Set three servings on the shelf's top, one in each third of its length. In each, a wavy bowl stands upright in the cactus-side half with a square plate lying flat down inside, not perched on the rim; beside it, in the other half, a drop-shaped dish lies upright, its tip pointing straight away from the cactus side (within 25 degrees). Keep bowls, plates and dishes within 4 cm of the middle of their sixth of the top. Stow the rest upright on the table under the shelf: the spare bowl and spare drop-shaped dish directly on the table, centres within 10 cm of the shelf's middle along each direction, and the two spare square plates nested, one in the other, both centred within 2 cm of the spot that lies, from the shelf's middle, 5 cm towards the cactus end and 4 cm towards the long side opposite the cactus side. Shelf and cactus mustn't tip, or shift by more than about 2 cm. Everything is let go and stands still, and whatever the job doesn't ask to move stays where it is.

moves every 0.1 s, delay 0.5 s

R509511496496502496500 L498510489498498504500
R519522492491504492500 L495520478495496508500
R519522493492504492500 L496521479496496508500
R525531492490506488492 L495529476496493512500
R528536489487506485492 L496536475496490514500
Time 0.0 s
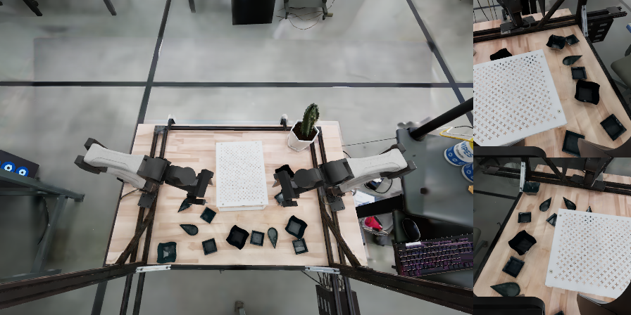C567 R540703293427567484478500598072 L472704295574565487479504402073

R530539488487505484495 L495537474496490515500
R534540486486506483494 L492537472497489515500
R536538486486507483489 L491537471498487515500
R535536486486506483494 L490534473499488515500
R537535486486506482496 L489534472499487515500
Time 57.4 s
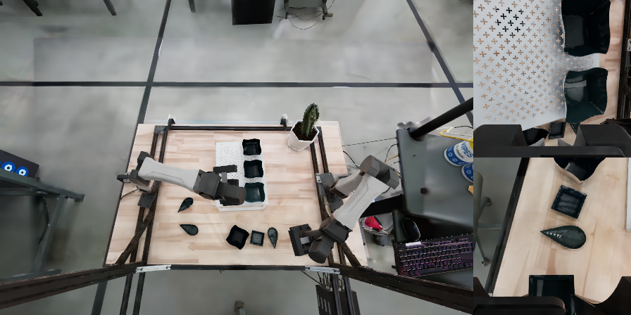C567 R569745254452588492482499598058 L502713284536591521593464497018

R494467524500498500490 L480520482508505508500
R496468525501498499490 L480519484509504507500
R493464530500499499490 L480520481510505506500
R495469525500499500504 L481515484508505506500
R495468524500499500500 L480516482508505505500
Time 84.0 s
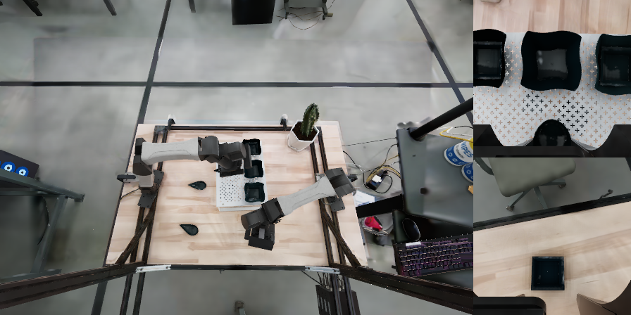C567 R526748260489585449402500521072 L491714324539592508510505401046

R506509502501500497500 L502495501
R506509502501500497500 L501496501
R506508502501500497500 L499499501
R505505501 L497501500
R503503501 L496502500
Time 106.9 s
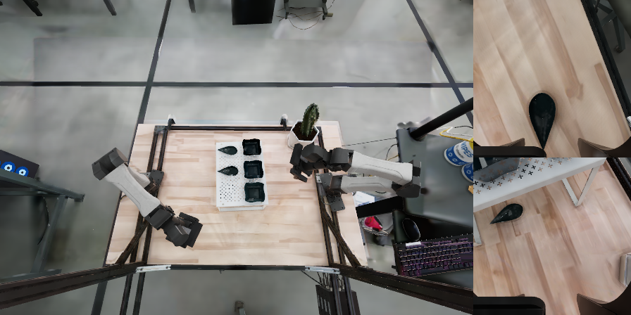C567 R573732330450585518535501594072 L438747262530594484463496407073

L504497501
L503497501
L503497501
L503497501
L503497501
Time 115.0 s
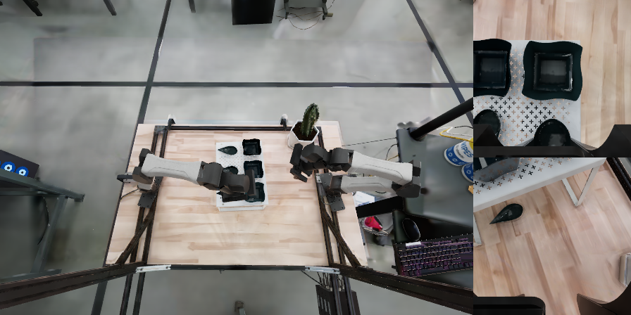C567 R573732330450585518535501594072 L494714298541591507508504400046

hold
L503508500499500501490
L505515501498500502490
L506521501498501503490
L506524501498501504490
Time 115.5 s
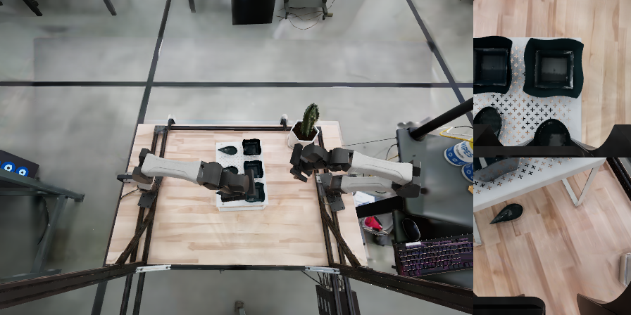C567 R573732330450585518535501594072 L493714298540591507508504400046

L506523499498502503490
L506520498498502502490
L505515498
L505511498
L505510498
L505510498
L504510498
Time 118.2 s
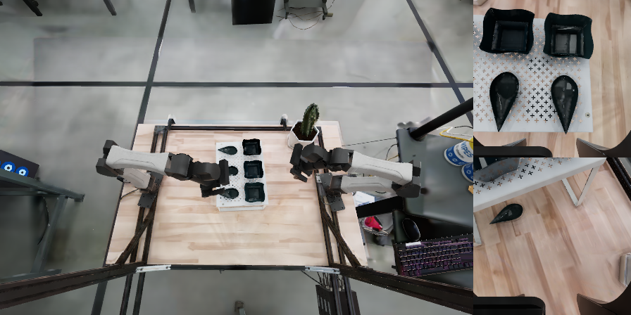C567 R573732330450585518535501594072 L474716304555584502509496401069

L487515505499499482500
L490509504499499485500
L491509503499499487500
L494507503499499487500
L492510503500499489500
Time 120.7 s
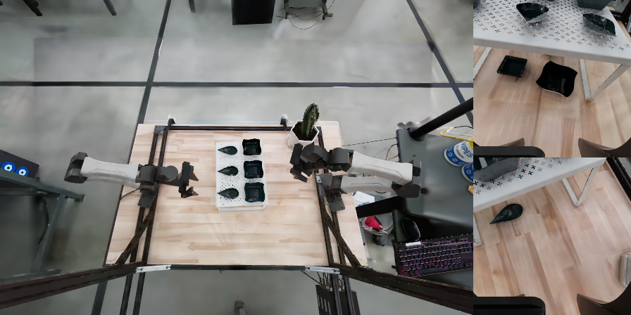C567 R573732330450585518535501594072 L452745311583556502511487401074

hold
hold
hold
hold
hold
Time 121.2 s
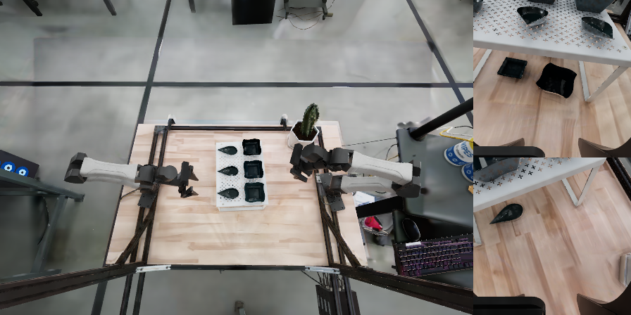C567 R573732330450585518535501594072 L452744311584555502511487401074

hold
hold
hold
hold
hold
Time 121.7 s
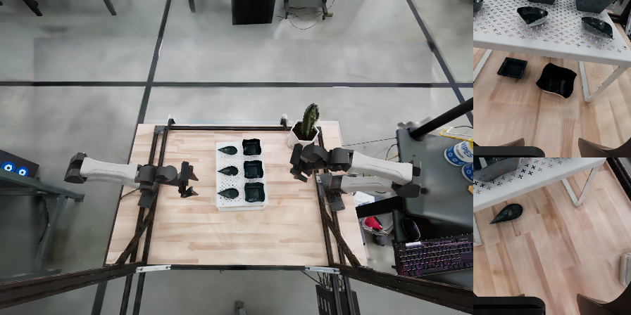C567 R573732330450585518535501594072 L452744311584555502511487401074

hold
hold
hold
hold
hold
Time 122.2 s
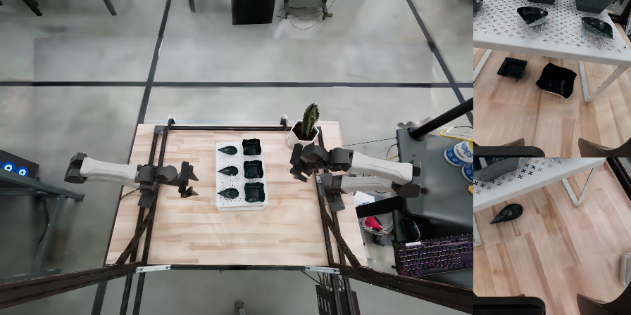C567 R573732330450585518535501594072 L452744311584555502511487401074

done
